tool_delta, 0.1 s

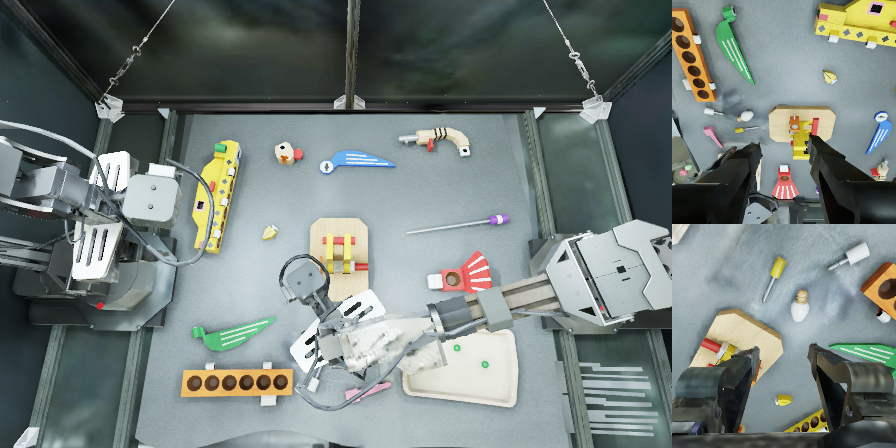R -9 699 51, -14 97 21, -82 1 -57, 43. L -242 514 152, 31 95 -1, 0 1 100, 33. Camera 828, 0 95 32, 100 0 0

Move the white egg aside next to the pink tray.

R510515539502499506501 L500500500500500500501
